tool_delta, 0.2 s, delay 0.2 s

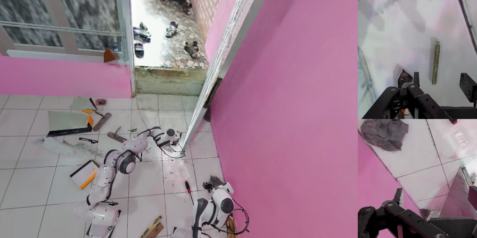R 433 1169 248, 12 88 47, -97 1 23, 87. L 159 1496 685, 8 98 16, -93 1 37, 59. Camera 1565, 14 83 54, 99 -17 0

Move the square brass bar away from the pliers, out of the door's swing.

L499501525500500500476
